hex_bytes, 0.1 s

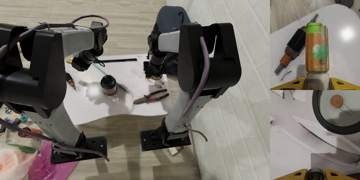R 126 587 345, 1 100 0, 100 -1 1, 14. L -227 519 362, -60 78 19, 34 4 94, 21. Camera 650, 6 91 41, 100 -7 0

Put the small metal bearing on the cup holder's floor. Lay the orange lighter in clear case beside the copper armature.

83181C8018068018A4FFF86187F85685B7FB794FFF
